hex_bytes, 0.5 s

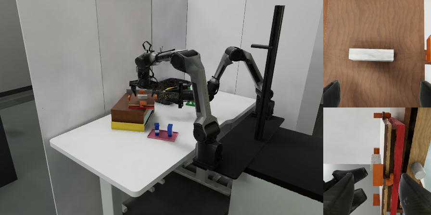R 33 491 1351, -100 0 2, 0 100 0, 45. L -87 459 1281, -4 88 47, 100 3 1, 76. Camera 636, 0 38 92, 100 -1 0

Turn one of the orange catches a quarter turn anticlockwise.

8008008008008008008AF66482D7478E56B77EF3A8
